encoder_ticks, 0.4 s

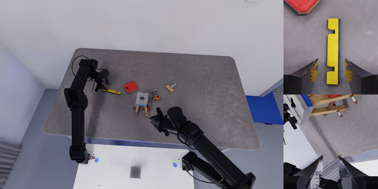R joints 39 52 44 -32 -19 93, 189 -79 195, 36 71 -60, -55 -36 -75, 23. L joints 3 145 136 -84 27 104, 477 237 54, -5 -47 -88, -98 19 -4, 41. Camera -108 -41 973, 50 3 -86, 5 -100 0
2488,2635,2552,1689,1831,3110,23,2082,3698,3590,1094,2357,3226,41

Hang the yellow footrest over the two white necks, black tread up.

2508,2638,2562,1690,1873,3098,21,2078,3704,3572,1101,2379,3241,41
